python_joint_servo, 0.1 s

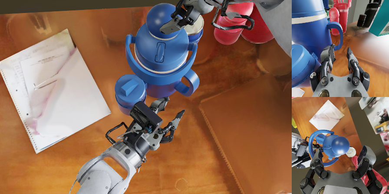R joints 11 -68 13 -50 1 -41 67, 612 -70 326, 23 59 -78, 93 -36 1, 115. L joints 80 -86 -59 -89 87 -16 0, 453 -77 126, 69 -72 -7, -73 -69 0, 36. Camera 203 9 977, 32 -2 -95, -7 -100 0
right.servo_j([0.190, -1.186, 0.220, -0.866, 0.025, -0.708, 1.170])
right.gripper.move(0.115)
left.servo_j([1.398, -1.505, -1.028, -1.556, 1.510, -0.277, -0.007])
left.gripper.move(0.036)

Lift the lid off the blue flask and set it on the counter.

right.servo_j([0.148, -1.192, 0.207, -0.867, -0.013, -0.717, 1.117])
left.gripper.move(0.035)
